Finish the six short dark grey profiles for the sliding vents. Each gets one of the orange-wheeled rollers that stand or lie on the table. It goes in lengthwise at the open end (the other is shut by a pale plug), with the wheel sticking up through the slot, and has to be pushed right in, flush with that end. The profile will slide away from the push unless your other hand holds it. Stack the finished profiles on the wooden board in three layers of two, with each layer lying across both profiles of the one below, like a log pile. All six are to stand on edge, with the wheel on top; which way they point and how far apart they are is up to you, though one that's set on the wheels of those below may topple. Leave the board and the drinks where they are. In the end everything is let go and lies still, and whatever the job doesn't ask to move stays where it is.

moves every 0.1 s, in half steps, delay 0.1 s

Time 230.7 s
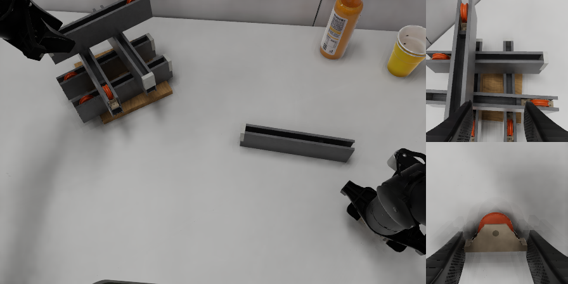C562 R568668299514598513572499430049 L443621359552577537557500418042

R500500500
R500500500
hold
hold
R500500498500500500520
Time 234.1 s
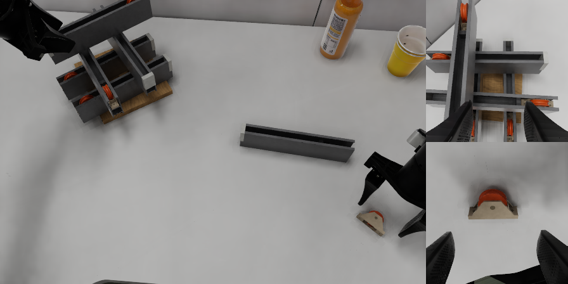C562 R568659300475594476571501430068 L443621359552577537557500418042

hold
hold
hold
hold
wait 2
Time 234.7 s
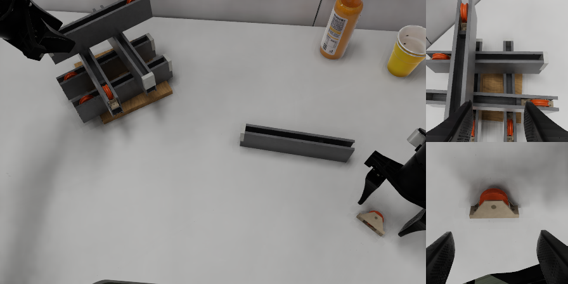C562 R568659300474594476571502429068 L443621359552577537557500418042

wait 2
R500508500
R498516500496498500500
R498530500494498501500
R498536502494498501500
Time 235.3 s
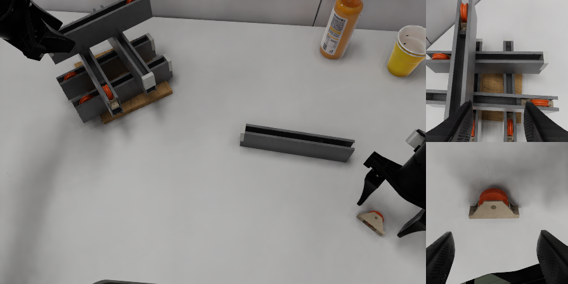C562 R568660299474593474571501430068 L443621359552577537557500418042

R498534504
R499530506500498500500
R499524508
R499522506
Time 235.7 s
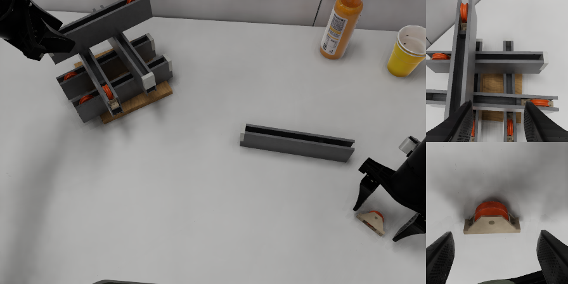C562 R568665299473592471572499430068 L443621359552577537557500418042

R499520506
R498516504
R498516502
R498518500
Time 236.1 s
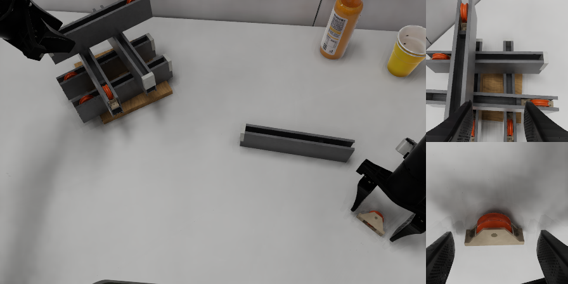C562 R568667300473592471572499430068 L443621359552577537557500418042

R498516498
R498510498
R498506496
R498506496
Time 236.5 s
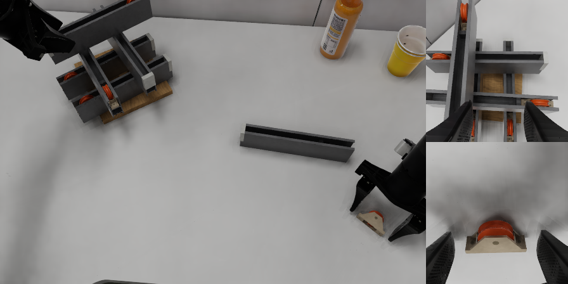C562 R568669300473592471572499430068 L443621359552577537557500418042

R498506496
R498506496
R498506496
R498506496
R500504498
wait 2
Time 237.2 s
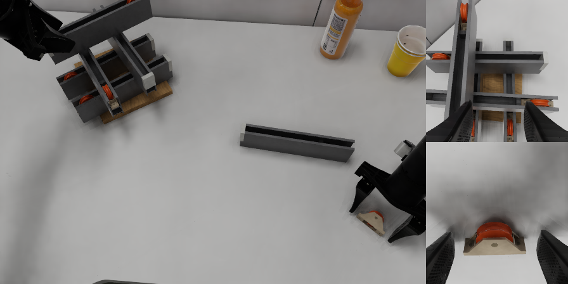C562 R568669300473592472572499430068 L443621359552577537557500418042

hold
R500500500500500500460
R500500500500500500460
R500500500500500500460
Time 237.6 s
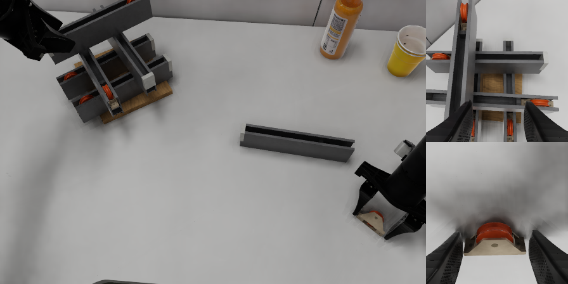C562 R568669300473592472572499430052 L443621359552577537557500418042

R500500500500500500460
R500500500500500500460
R500500500500500500460
hold
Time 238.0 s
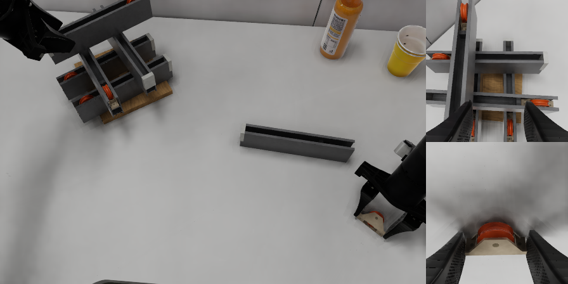C562 R568669300473592472572499430049 L443621359552577537557500418042

hold
R500484500
R500468500
R500442500502500500490
R500420504508502499490
R505430512522504498490
R508450517532504497490
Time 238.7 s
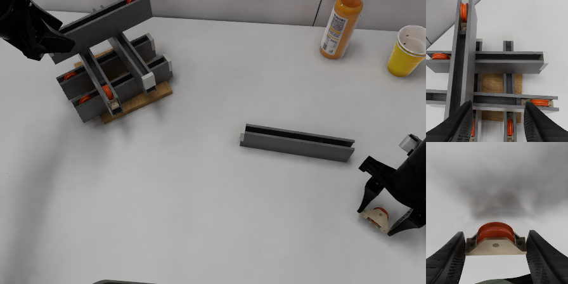C562 R568662300473593474572502431049 L443621359552577537557500418042

R508474519540504496490
R510488523546506496490
R510492527551504491490
R513492531553504489490
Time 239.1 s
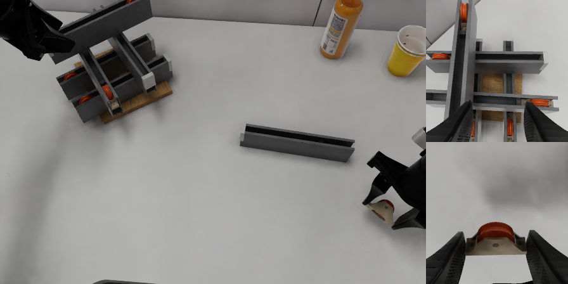C562 R568658301474596493571514431049 L443621359552577537557500418042

R513492535553502487490
R513490535553502485490
R513490535551500481490
R513488535550498479490
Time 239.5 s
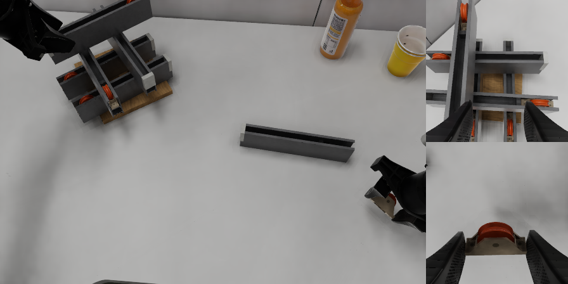C562 R570658305480596519571527435049 L443621359552577537557500418042

R513488537548496476490
R513486537548494474490
R514486539545492470490
R514484539545492466490
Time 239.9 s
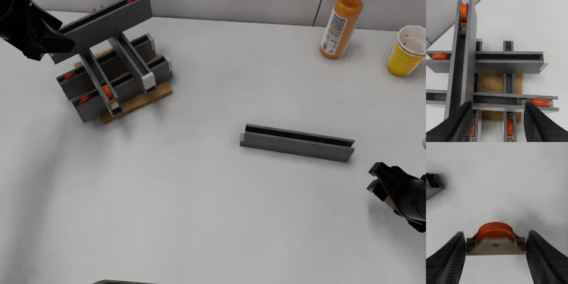C562 R572659308491591541576532444049 L443621359552577537557500418042

R514484539545488468490
R507482532530494475490
R507482532528494471490
R509486529525494464490
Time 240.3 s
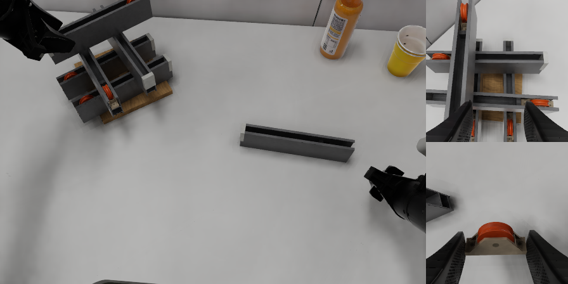C562 R573658313501581558584531455049 L443621359552577537557500418042

R515490529526494457490
R517490529526492455490
R515490531524490454490
R513492529522490456490
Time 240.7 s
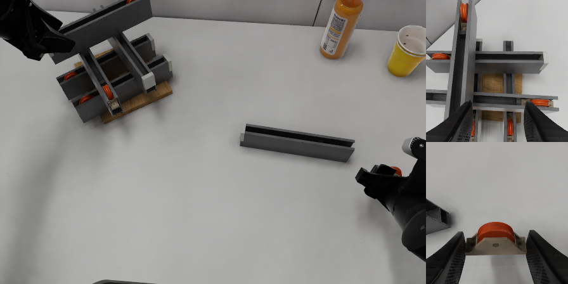C562 R574658316515572568591517462049 L443621359552577537557500418042

R512496525520492460490
R510508519516494472490
R505516514511496483490
R499512510507496491490
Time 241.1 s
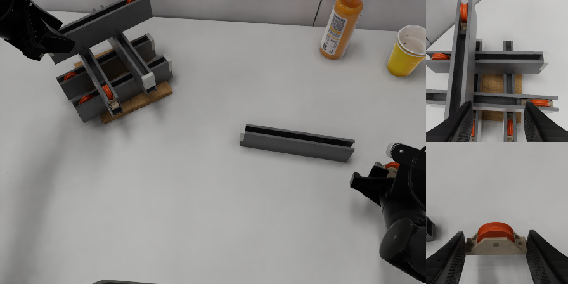C562 R576660319526563574594501467049 L443621359552577537557500418042

R495510509506498497490
R495510509
R495512509
R495510509
